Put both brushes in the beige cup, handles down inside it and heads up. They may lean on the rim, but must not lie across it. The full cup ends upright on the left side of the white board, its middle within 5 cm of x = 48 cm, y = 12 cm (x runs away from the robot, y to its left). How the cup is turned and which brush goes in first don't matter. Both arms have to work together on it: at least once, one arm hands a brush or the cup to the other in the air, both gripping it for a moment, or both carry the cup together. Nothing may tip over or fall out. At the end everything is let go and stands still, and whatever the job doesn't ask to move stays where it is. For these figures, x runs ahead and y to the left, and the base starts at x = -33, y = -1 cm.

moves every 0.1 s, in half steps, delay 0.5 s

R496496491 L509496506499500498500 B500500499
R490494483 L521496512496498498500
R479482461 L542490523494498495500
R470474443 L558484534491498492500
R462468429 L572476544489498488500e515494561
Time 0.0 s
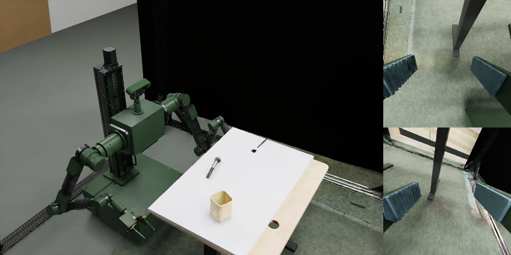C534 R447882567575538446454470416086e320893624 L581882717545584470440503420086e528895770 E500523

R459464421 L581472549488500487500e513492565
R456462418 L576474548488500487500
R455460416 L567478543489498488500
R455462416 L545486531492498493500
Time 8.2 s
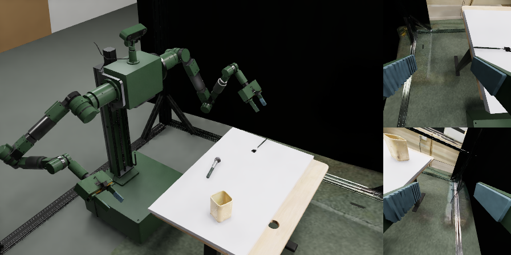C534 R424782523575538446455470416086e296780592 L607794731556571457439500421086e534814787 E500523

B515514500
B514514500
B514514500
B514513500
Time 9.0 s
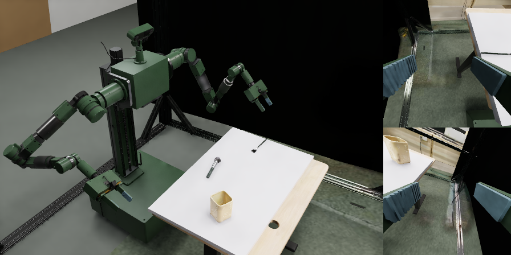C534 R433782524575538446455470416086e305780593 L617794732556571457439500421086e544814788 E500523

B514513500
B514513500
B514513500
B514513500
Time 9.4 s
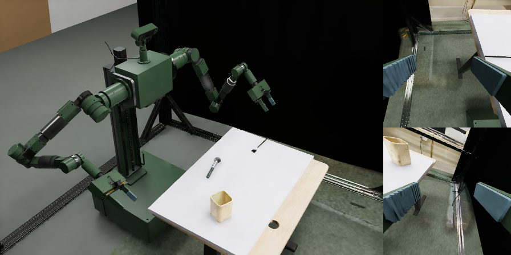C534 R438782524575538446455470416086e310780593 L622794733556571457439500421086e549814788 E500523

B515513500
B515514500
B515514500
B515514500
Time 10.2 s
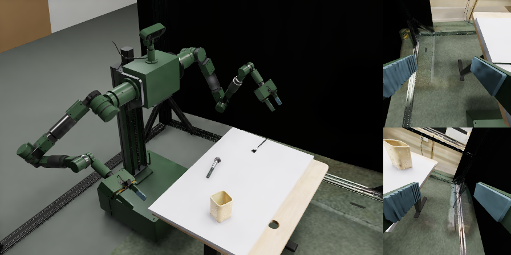C534 R448782525575538446455470416086e320780594 L632794734556571457439500421086e559814789 E500523

B511510500
B507507500
B504503500
hold
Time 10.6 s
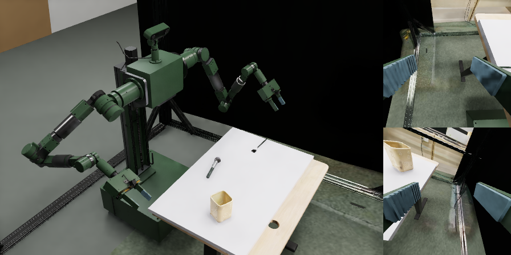C534 R453782525575538446455470416086e325780595 L637794734556571457439500421086e564814790 E500523

hold
hold
hold
E500630
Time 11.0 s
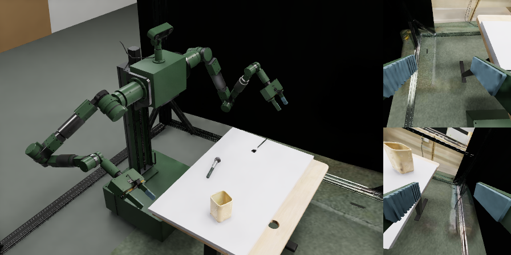C534 R457782526575538446455470416086e328780595 L641794734556571457439500421086e567814790 E500525

E500630
E500588
E500527
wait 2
R510498503504502502500
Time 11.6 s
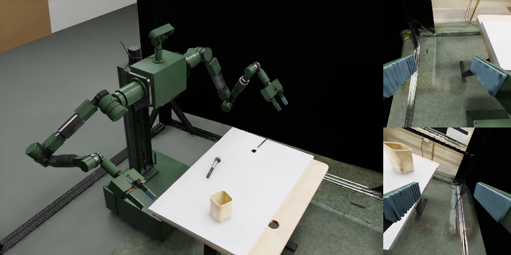C534 R457782526575538446455470416086e329780595 L641794734556571457439500421086e567814790 E500535

R519498506507504502500
R542494509514508505460
R558496514520514507460
R572488516523518510469
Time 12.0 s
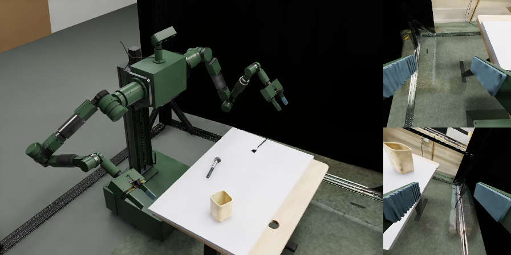C534 R457782526575538446455470416086e330780593 L641794734556571457439500421086e567814790 E500549

R580486517526520511488
R585478513524522509494
R592480518526522508500
R592482523526524508500
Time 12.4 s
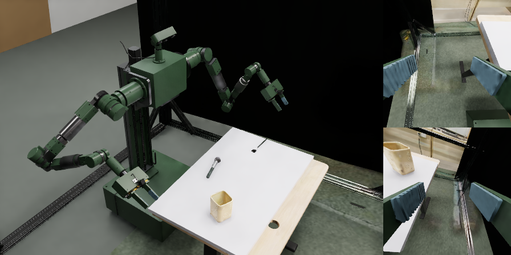C534 R463783528570547446449479416051e340782582 L641794733556571457439500421086e567814789 E500549

R591484524527526510500
R592486526526526511500
R592488526523526510500
R590490527523526510500
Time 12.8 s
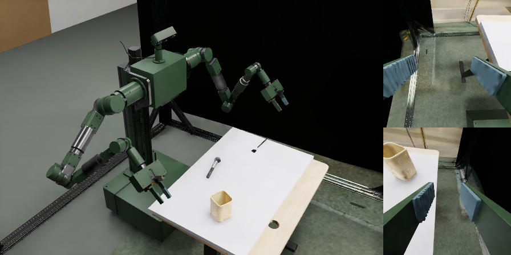C534 R479783531555564447437491423041e374786561 L641794733556571457439500421086e568814789 E500549

R588492527523528510500
R584498525518526511500
R581504524516522511500
R568512521512516509500
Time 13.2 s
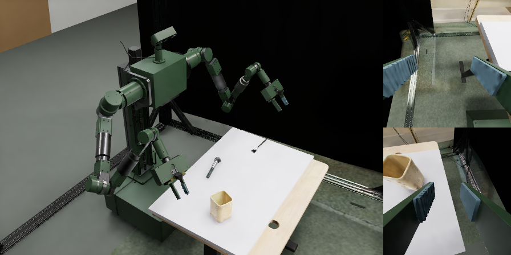C534 R497782536539578451423499437040e416787555 L641794733556571457439500421086e568814789 E500549

R556518518506510505500
R536518511504506502500
R520514507
R507508502
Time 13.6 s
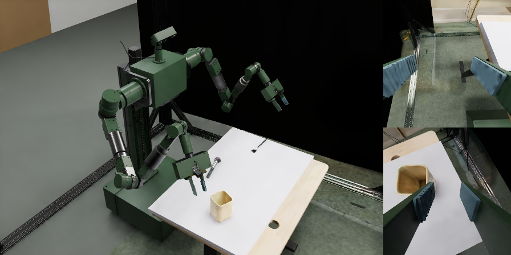C534 R515782540523588458412500453040e442782558 L641794733556571457439500421086e568814789 E500549

R501502502e506508511
Re506506508
hold
hold
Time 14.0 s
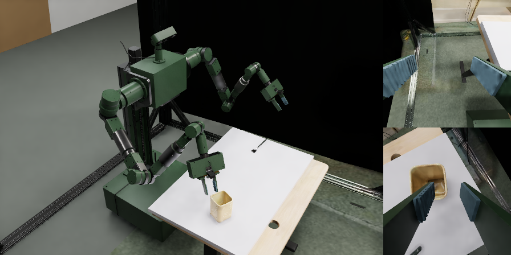C534 R524786543519590460410500457040e452780562 L641794734556571457439500421086e567814790 E500549

hold
R502510496500494500500
R501522492500488500500
R505538486500486500500
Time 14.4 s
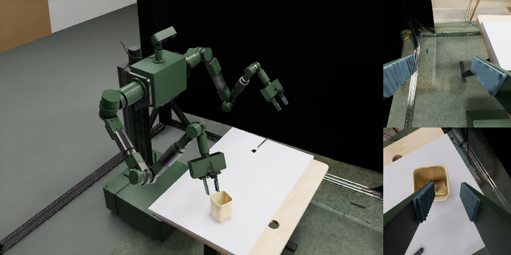C534 R524786543519589459410500457040e453781564 L641794734556571457439500421086e567814790 E500549

R506550481500484500500
R508550481500490500500
R508546481e492530519
R506532488e501524522
R506522495
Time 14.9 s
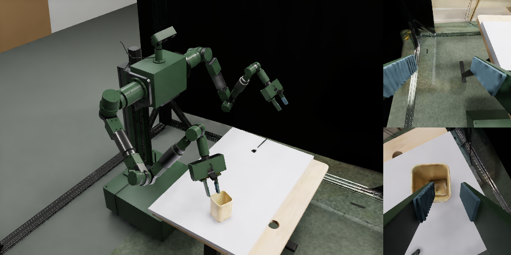C534 R525790542522589461413500451040e450783564 L641794734556571457439500421086e567814790 E500549

R503510498500500500460
R502502499500500500460
R500500500500500500475
R500500500500500500495
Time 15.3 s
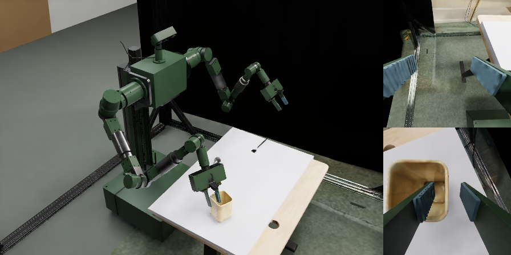C534 R526799538523589462415500447040e446788565 L641794734556571457439500421086e567814790 E500549

hold
hold
hold
hold
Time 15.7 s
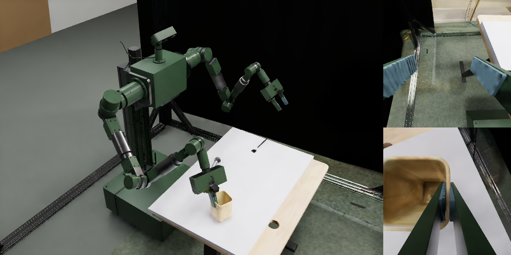C534 R527800537524589462415500447004e446789566 L641794734556571457439500421086e567814790 E500549

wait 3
R502490503
R505482506
R512466516
R520452523
R535452541500496500496
R547460557500492500496e563482535
R563476575502486499496e567494553
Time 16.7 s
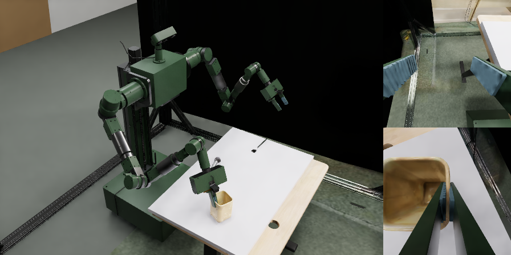C534 R527800538523590462415499447004e448788566 L641794734556571457439500421086e567814790 E500549

R573490588502484499496
R575496594502484499496
R577496593502484499496
R577496593500482500496
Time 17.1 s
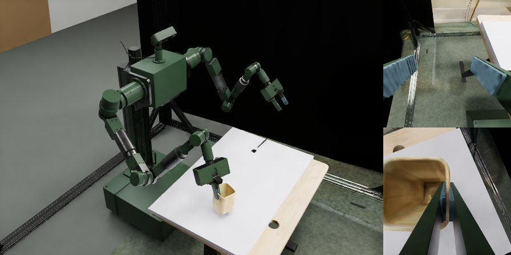C534 R533791546523590463417498444004e456784569 L641794734556571457439500421086e567814790 E500549

R576496595500482500496e559494576
R576498595502482499496e558496584
R576500598502482499496
R576498595502482499496
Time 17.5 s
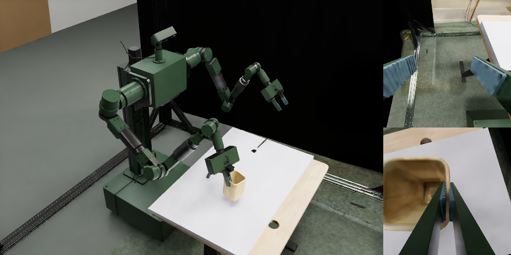C534 R548791564527590467424499435004e469783581 L641794734556571457439500421086e567814790 E500549

R576496595502482499496
R576496595499482498496e544478579
R576496595499484498496e541476584
R571502592502486499496
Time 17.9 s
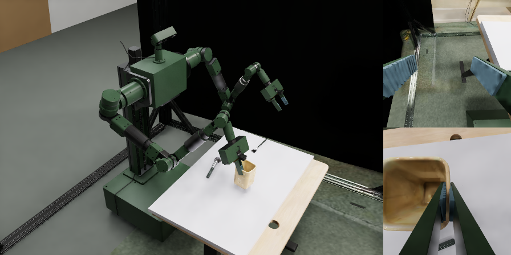C534 R564791583531590471434499425004e480781595 L641794734556571457439500421086e567814790 E500549

R565508584502486499496
R554516569500492497496
R543526558
R528528537
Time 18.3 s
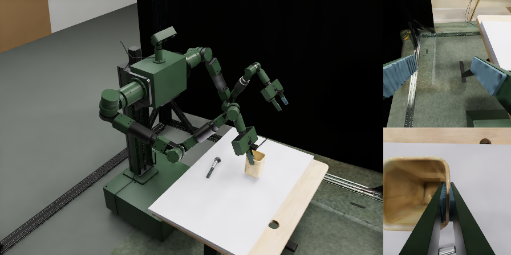C534 R580791602535590475444498417004e488776608 L641794734556571457439500421086e567814790 E500549

R517526522
R508516511e500506523
R504510505e498508517
R502504503
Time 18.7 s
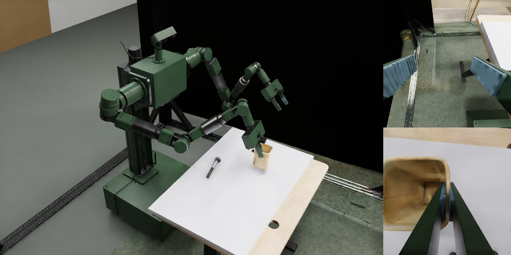C534 R591795617537590478450499414004e493772618 L641794734556571457439500421086e567814790 E500549

hold
hold
hold
R498502501
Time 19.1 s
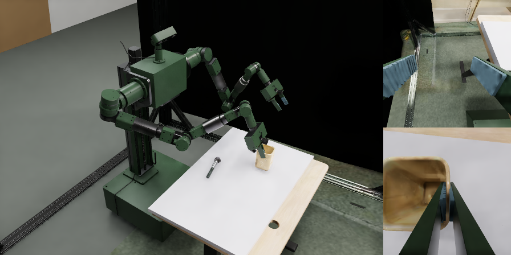C534 R594799620537590477450499414004e493772622 L641794734556571457439500421086e567814790 E500549

R500506500
R500508500
R500508500
R500508500
R500508500
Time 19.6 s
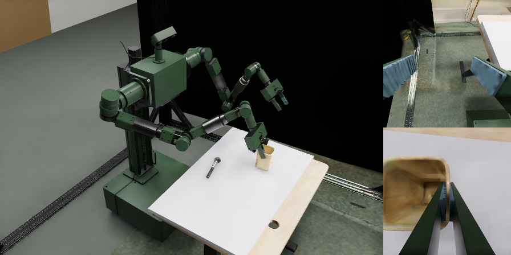C534 R594799620538590477450499414004e493773623 L641794734556571457439500421086e567814790 E500549

R500508500
R500508500
R499508498
R500500500
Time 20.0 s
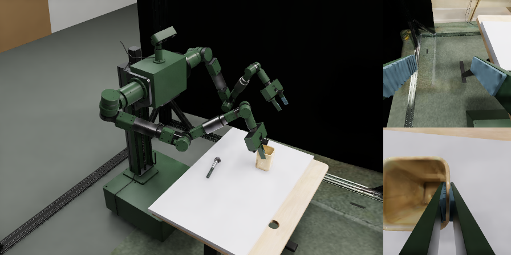C534 R594800620538590478450500414004e493773623 L641794734556571457439500421086e567814790 E500549

R500500500
R499500498
hold
hold
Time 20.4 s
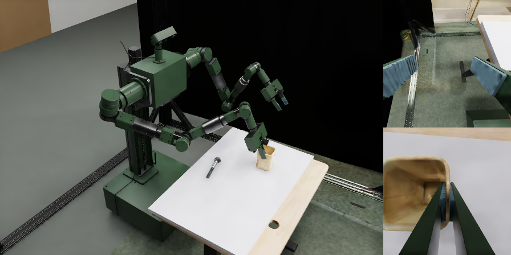C534 R595800620539589478449501414004e493773623 L641794734556571457439500421086e567814790 E500549

R498500501500500500526
R498500501500500500526
R500500500500500500515
hold
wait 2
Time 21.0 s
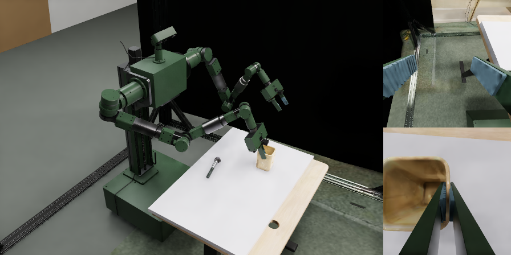C534 R594801620539589478449501414014e493774623 L641794734556571457439500421086e567814790 E500549

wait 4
R497492502
R492484503
R485466506
R477454510498496501500
R462454509498482507508
R446458505497468512508
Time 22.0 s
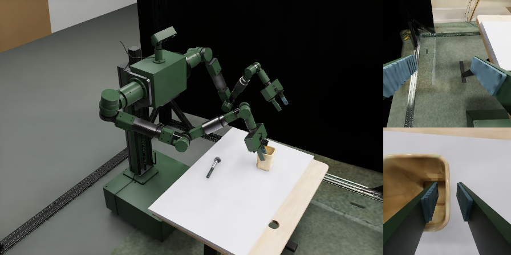C534 R594801620539589478449500414030e493774623 L641794734556571457439500421086e567814790 E500549

R429474496494450519500
R420486490492436523500
R414494485494428522500
R412494486496424521500e479516456
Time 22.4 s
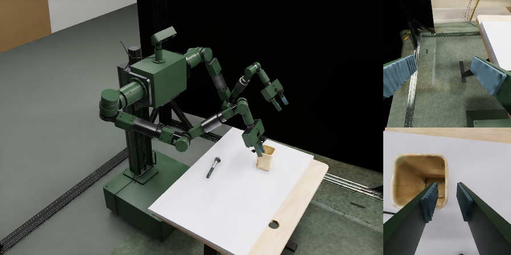C534 R588793623538590479455498411034e492774621 L641794734556571457439500421086e567814790 E500549

R409496485497424520500e478516457
R410496487499424518500
R411496484501422514500
R411494484504422512500
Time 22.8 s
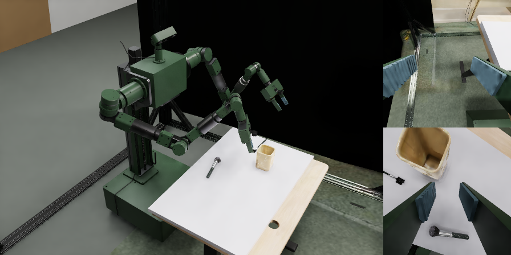C534 R573789622531595490501489401037e490775613 L641794734556571457439500421086e567814790 E500549

R414502485506428511500
R418508487506434508500
R432528486505452504500
R445544486504470502500
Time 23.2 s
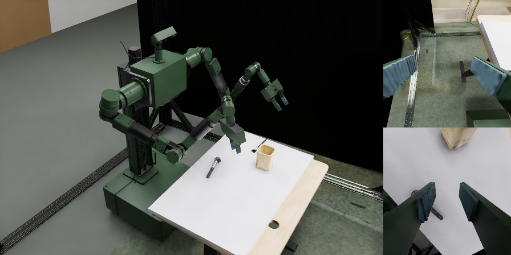C534 R554788620520598504558491419037e485778601 L641794734556571457439500421086e567814790 E500549

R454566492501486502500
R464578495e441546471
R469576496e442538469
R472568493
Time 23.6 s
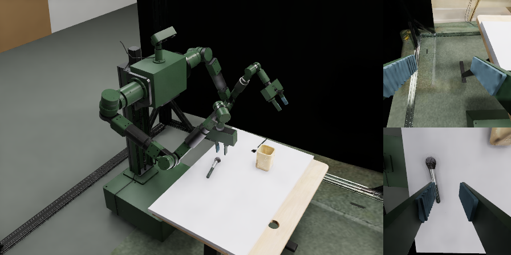C534 R537790617510598514589497454037e476780588 L641794734556571457439500421086e567814790 E500549

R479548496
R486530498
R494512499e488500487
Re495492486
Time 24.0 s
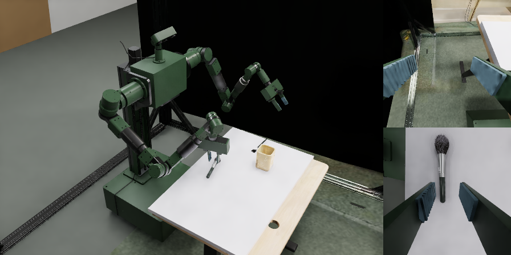C534 R529805616509598515592498460037e467789583 L641794734556571457439500421086e567814790 E500549

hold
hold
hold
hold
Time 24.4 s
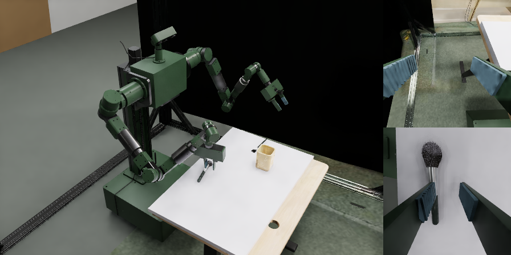C534 R526813616508598516592499460037e460793581 L641794734556571457439500421086e567814790 E500549

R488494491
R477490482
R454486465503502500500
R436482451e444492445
